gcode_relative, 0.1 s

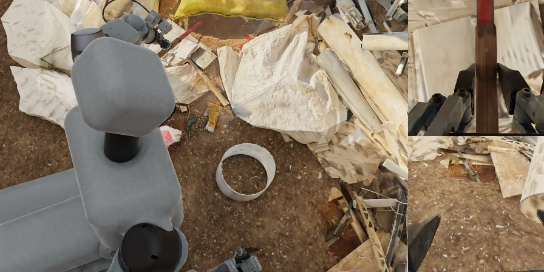R 301 -215 225, 81 10 -58, 13 -99 1, 101. L 309 789 58, 51 24 -83, 43 -90 0, 23. Camera -1 -509 1726, 16 45 -88, 94 -33 0

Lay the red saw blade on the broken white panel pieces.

T2 G91 G1 X-0.2 Y0.2 Z0.4 A0.0 B0.0 C0.0 S0.0
